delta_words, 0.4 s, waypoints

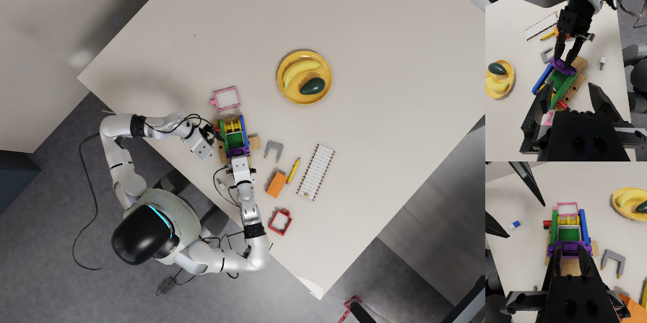R -17 1224 76, -16 51 85, 98 0 19, 26. L -87 1178 93, 62 71 -33, -69 29 -67, 61. Camera 1327, 0 100 4, 100 0 0

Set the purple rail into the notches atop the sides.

R down 4 tipaway 0 close 26 L right 0 close 1
